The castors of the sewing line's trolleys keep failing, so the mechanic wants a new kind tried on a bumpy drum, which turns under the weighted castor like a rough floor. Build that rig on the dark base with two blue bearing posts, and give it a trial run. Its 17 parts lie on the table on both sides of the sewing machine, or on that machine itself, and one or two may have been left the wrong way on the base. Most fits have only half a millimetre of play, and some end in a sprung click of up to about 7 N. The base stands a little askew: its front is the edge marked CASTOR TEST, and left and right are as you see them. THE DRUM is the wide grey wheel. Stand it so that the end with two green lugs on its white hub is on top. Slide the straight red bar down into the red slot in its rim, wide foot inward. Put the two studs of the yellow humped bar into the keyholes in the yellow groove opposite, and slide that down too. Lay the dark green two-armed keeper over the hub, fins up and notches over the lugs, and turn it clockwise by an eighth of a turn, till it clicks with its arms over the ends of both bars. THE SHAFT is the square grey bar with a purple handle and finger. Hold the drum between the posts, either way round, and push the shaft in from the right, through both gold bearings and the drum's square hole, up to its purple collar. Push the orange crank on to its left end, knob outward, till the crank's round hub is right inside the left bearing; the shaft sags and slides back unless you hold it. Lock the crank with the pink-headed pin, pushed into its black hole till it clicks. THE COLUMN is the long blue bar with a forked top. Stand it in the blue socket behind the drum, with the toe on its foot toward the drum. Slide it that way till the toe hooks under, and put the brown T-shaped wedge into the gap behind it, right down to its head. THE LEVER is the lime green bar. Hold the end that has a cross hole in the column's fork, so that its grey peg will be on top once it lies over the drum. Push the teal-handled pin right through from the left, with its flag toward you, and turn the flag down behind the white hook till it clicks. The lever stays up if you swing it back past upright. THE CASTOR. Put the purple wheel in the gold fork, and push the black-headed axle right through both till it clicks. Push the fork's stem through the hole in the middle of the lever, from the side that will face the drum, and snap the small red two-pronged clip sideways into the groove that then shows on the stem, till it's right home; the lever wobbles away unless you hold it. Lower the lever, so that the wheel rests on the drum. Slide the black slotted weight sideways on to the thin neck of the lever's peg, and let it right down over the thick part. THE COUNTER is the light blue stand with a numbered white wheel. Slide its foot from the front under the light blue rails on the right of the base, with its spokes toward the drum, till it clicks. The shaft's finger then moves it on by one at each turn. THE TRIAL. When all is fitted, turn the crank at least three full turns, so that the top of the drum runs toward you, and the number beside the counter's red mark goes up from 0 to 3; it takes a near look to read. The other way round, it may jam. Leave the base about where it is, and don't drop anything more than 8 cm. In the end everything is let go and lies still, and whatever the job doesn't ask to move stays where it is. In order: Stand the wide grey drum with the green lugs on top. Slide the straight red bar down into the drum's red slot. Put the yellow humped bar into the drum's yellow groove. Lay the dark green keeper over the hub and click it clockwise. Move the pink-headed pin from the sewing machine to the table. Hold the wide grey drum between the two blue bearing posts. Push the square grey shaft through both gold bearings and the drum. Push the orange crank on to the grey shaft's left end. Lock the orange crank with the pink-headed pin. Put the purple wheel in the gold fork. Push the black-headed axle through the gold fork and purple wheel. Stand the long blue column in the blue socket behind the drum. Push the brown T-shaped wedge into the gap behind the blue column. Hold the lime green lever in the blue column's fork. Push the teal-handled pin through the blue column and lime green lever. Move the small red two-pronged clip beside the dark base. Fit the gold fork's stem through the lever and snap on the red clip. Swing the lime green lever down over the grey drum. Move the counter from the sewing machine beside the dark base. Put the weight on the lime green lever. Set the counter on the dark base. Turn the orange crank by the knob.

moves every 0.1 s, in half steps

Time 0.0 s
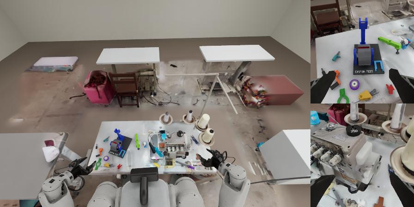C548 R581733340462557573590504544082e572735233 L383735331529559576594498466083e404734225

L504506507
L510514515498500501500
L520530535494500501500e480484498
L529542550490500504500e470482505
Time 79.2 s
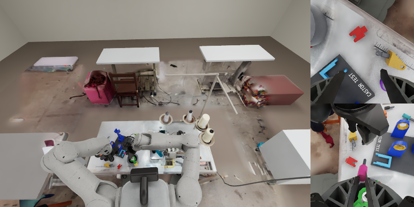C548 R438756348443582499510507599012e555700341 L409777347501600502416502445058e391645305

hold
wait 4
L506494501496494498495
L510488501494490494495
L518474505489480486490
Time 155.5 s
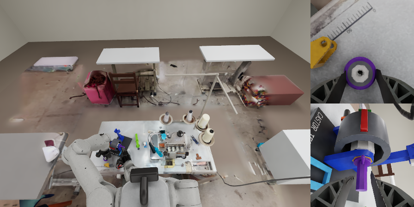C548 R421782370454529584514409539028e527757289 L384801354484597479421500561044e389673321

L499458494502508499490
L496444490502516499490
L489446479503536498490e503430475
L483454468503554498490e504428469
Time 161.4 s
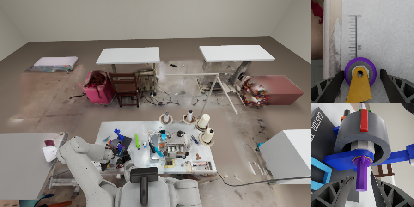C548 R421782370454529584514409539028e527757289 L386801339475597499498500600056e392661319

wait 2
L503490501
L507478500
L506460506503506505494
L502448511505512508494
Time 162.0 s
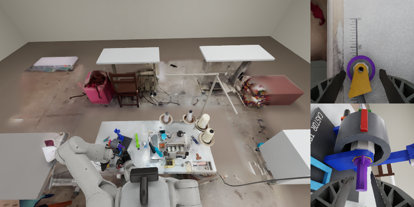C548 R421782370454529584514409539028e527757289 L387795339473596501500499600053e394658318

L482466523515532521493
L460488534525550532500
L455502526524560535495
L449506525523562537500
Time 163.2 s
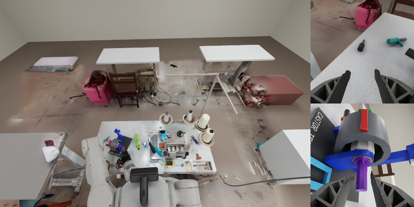C548 R421782370454529584514409539028e527757289 L364792359465552578588490547040e406686333

L476514518510530520495
L474514519510532520500
L472522534509526518500e520584497
L471530551507522515500
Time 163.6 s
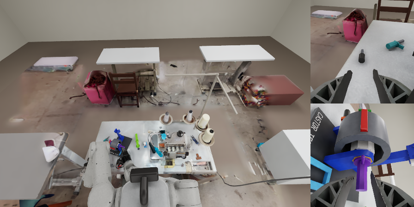C548 R421782370454529584514409539028e527757289 L358794366474542587596498529036e409700334

L488526548504514507494
L491520527501504502494
L500512512e528526504
L502504503e524518504
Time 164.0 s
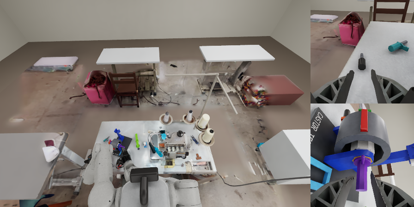C548 R421782370454529584514409539028e527757289 L356797371477540589597499526031e412707333

L507506500
hold
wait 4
L496504512
L492510524
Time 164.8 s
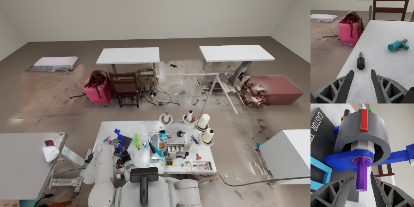C548 R421782370454529584514409539028e527757289 L356798372477540589597500526031e414708333

L491516539
L490520544e530540495
L494518539e532540494
L502520529
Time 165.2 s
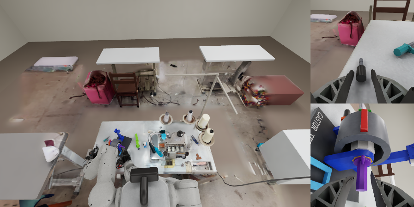C548 R421782370454529584514409539028e527757289 L354801381477540589597500525031e418714333

L500512514498502501475
L500504504500500500475
L501502497500500500486
L502502499500500500492
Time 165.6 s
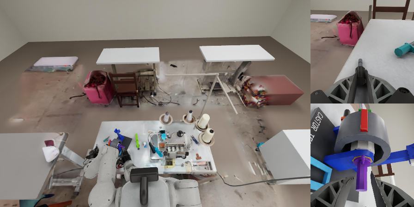C548 R421782370454529584514409539028e527757289 L354802382477540589597500525014e419715332

L502502499500500500492
L500502500500500500492
hold
L501500497
L501500497
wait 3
L500488500
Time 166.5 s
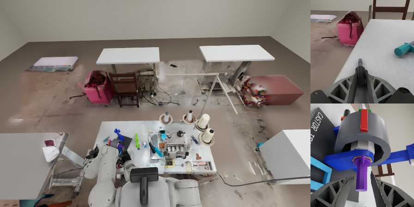C548 R421782370454529584514409539028e527757289 L354802382477540589597500525014e419716332

L500476500
L505458497497492492490
L512448490493486485490
L526454477485472472490e557418535
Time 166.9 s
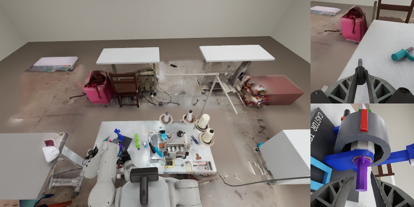C548 R421782370454529584514409539028e527757289 L355797379475545586595495531014e421708336

L534468464476460458490e567404531
L546470460472454451490
L545466455473450449490
L546462457474448448490
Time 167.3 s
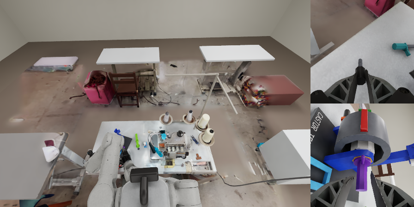C548 R421782370454529584514409539028e527757289 L364793365470575559568473568014e433684340

L548464456473448446490
L546464457473448446490
L543464456473448449490
L542466455473446449490
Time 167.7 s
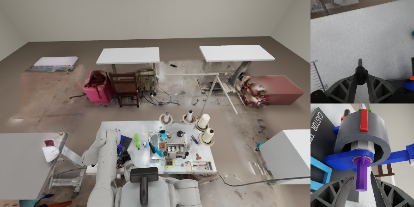C548 R421782370454529584514409539028e527757289 L375789352488595529524474594014e431665336

L542468457473446446490
L537470461475448449490
L531472459477450453490
L526482467480460461490
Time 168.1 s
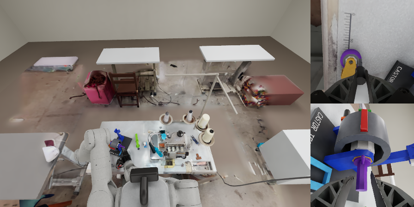C548 R421782370454529584514409539028e527757289 L384785343514598511486491599014e422656332

L517490475485468469490e420478463
L508506490494482483490e433488469
L503518505500492493490
L499514506
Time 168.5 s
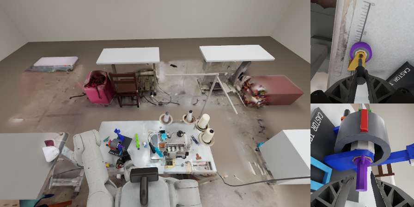C548 R421782370454529584514409539028e527757289 L387786339526596507472501596014e411655327

L497506499e491500496
L496500500e492496495
L498498504
L497498502
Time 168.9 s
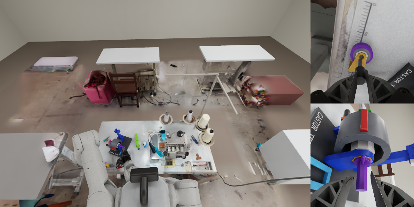C548 R421782370454529584514409539028e527757289 L386787339526596507471501596014e409655327

L497498502
L497498502
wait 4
L498502501502500499490
L498504501503500498490
L499508498
L499510498e478498488
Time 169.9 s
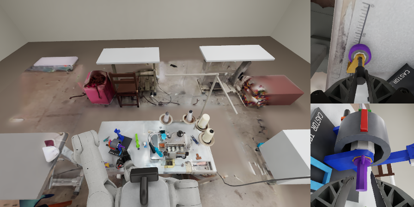C548 R421782370454529584514409539028e527757289 L386788339527596508471500596014e408656326

L500510500e474498485
L505508504
L504508502
L503508501
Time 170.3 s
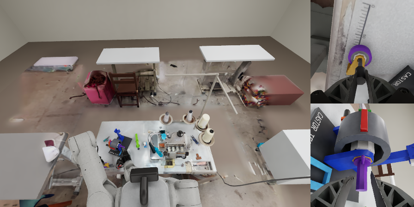C548 R421782370454529584514409539028e527757289 L386789339527596508471500596014e405656325

L502506499
L502506499e487498491
L503504501e487498491
L504500502
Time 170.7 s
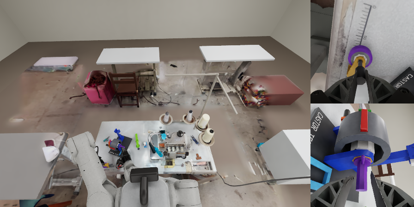C548 R421782370454529584514409539028e527757289 L386790339527596508471500596014e404656324

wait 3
L501504502
L501508502
L500512500
L499514498
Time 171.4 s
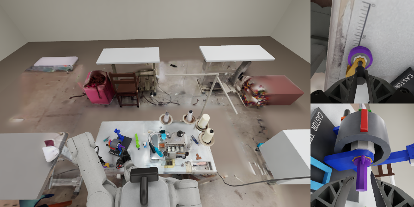C548 R421782370454529584514409539028e527757289 L386791340527596508471500596014e403657324

L499514498
L499512498
L499512498
L499512498
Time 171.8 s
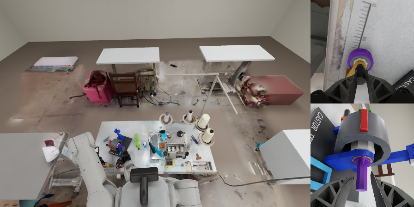C548 R421782370454529584514409539028e527757289 L386793340527596508471500596014e403659325

L499512498
L499512498
L499510498
L499508498
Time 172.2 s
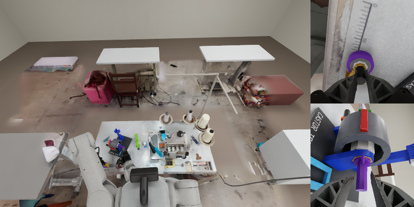C548 R421782370454529584514409539028e527757289 L386795339527596508471500596014e402660325

L499506498
L499506498
L499506498
L499506498
L499506498
L499506498
L499506498
L499506498
L499506498
L499506498
L499506498
L499506498
L499506498
L498502501501500502514
L498500501501500502514
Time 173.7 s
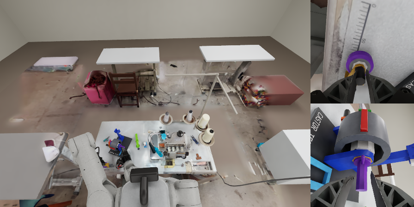C548 R421782370454529584514409539028e527757289 L386795340527596509472499596016e402660325

L499498498500500500511
hold
L496488498
L491476496
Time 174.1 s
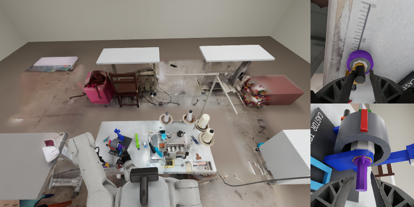C548 R421782370454529584514409539028e527757289 L386794340527596509472500596026e403659325

L495448508502504499500
L502428518501508497500
L527418551505520492500
L552416579507528489500e510452475
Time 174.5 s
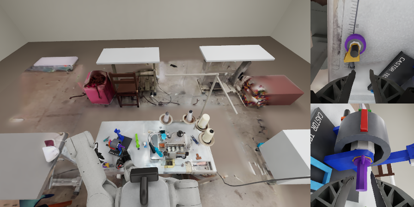C548 R421782370454529584514409539028e527757289 L389780344533594505482501598026e405651322

L564414594511532488500e505456471
L569410599516534488500
L571414595523536488500
L574416595530536491500e498468471
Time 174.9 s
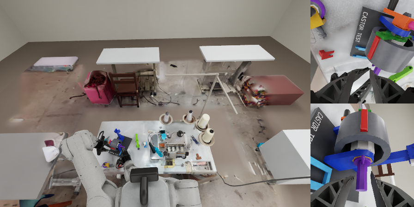C548 R421782370454529584514409539028e527757289 L403764363542590507506489599026e408643317

L575420590537536496500e492466460
L582416593546534495500
L587424590549532507500
L588434589548530520500
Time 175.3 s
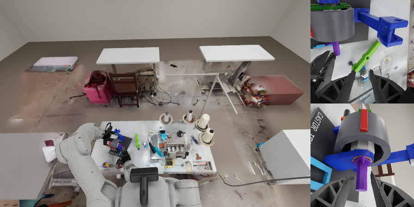C548 R421782370454529584514409539028e527757289 L419749381543587525530460587026e412636312

L584464582541518547500e584452487
L572494573536504569500e629460499
L552546545516490578500
L522590528501476580500
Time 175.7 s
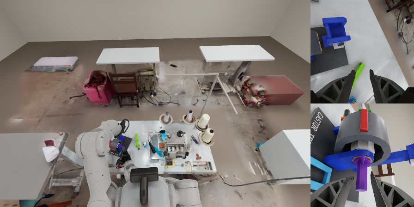C548 R421782370454529584514409539028e527757289 L428751396497590544546463581026e435634315

L491622508488470578500
L472628501484470576500
L466614495485474563500e568640578
L471600492487480551500e532636563
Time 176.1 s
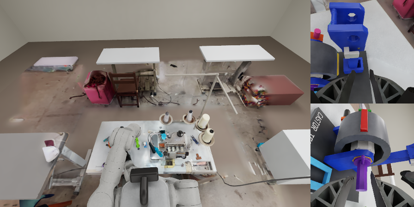C548 R421782370454529584514409539028e527757289 L422769398448579532540489591026e457653329

L479572492490486532500
L489552493494492520500
L492522498497496511500e492534514
L497510499e484510508
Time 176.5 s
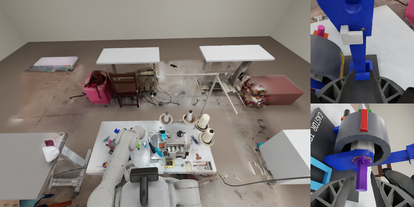C548 R421782370454529584514409539028e527757289 L419779397433570524534500594026e459669334

L499504498
hold
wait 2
L491510501500500500507
L482518504500500500507
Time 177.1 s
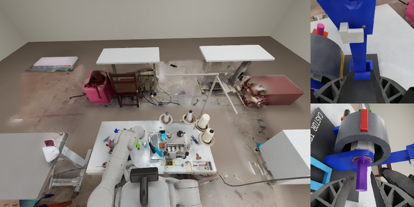C548 R421782370454529584514409539028e527757289 L418780397433571524534500594031e457670335

L472528508502500499505
L467534511e457528518
L469532507e456528516
L476528503
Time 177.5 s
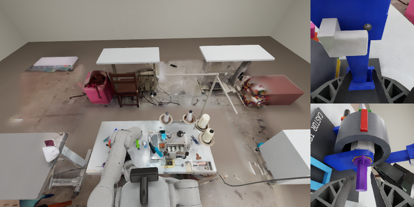C548 R421782370454529584514409539028e527757289 L412786399434571525534499594034e451674338

L488516500500498500475
L496506500500500500475
L498500501500500500485
L500500500500500500489
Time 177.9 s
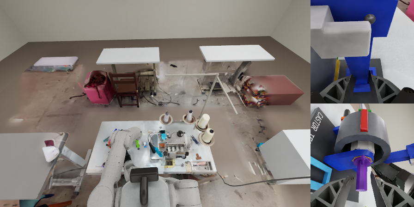C548 R421782370454529584514409539028e527757289 L411787399434571524534499594020e450675338

L500500500500500500489
L498500501500500500489
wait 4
L500488500
L500476500
L500456500
L500446500
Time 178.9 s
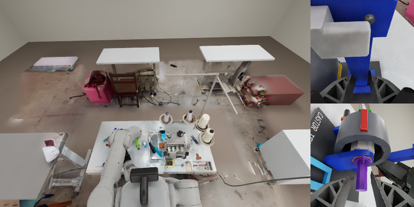C548 R421782370454529584514409539028e527757289 L411782399434571525534499594020e449671337

R499492491503494498500 L501448497504494495490e478450490
R497484483506488494500 L502454496510490489490e466450491
R489462464512472490500 L506466491519476474490
R484442448518460487500e560494528 L511470488525464465490
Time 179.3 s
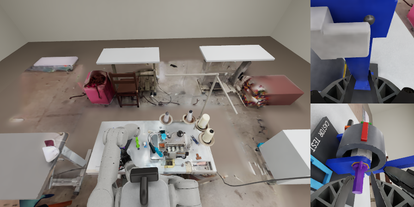C548 R420779366447529580506407537028e532757292 L412776397438575524526491596020e444663336

R489424426521448485500e580486537 L512470481528452454490
R492412408521440485500 L515470479531444448490
R513412400515440490500 L513466480532440445490
R529416395505444497500 L517468478529442444490
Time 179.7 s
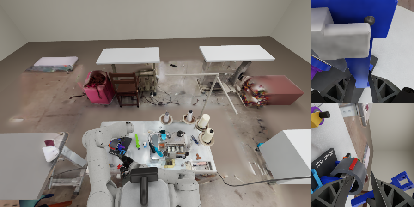C548 R420763345419527553482404522028e553751301 L415771392462590521475468591020e420653329

R546430393497448502500 L517468478526440444490e389472444
R554434393494452506500 L517468478526438444490e397480437
R558438397492454505500 L513464480523438446490
R557436396490452506500e579458483 L516466476517438444490
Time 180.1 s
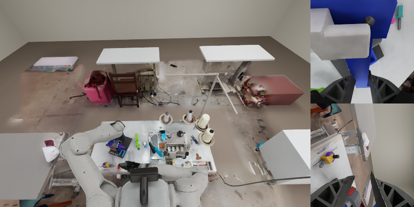C548 R431751322405527518477405521028e572742303 L418766387489596525427475563020e399651317

R556436397490450506500e567458486 L518466479512438443490
R550440395489448505500 L517466478504438443490
R545438394488442503500 L515466479495438444490
R543436395488440503500 L515466479488438444490
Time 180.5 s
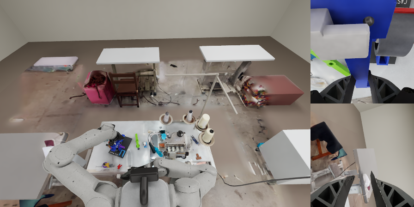C548 R441739298406523475472406521028e581734303 L422760381517595525403511523020e384654304

R540428416481452500500e496484528 L515466479480438446490
R537424432471460495500e489490531 L513466480474440448490e460530459
R513440513464506485505 L513468480470444448490e467530466
R493466594466550472505 L514468482466444446490
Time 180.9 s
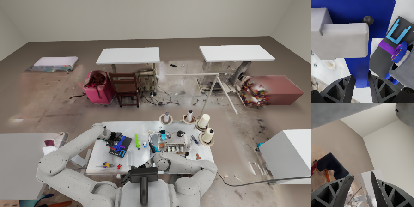C548 R446726294410522462462417541031e580731308 L426755375543588518415547475020e377659297

R488480621467566466500 L512470478463444448490
R487480619471566469500e473512517 L511468479464446450490
R484478618471568469500e442524536 L511468479465448451490e477524467
R483476617468568471500 L512470481463450452490e473532460
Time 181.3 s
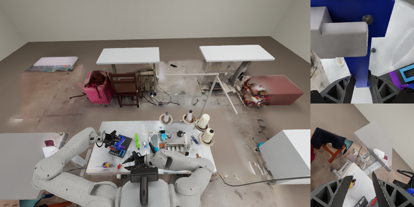C548 R443725320409541501474440575033e575731313 L429749370566573517453558433020e374662292

R486478594476552477500 L510478486473466465490
R490482575485538483500 L505484492485482479490
R495490567485536483500 L505484497488486484490
R493490538490520492500 L503490501494492490490
